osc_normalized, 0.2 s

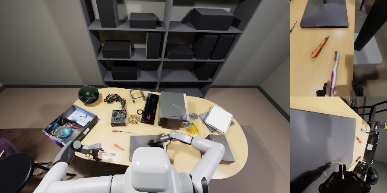R 349 -25 50, 0 82 -57, 0 57 82, 2. L 267 396 32, 0 -56 -83, -100 -1 1, 70. Camera -67 59 1172, 67 -5 -74, -3 -100 3

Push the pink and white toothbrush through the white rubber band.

[0.000, 0.000, 0.000, 0.000, 0.000, 0.000, 1.00, 0.005, 0.023, -0.011, -0.021, 0.001, -0.016, -1.00]
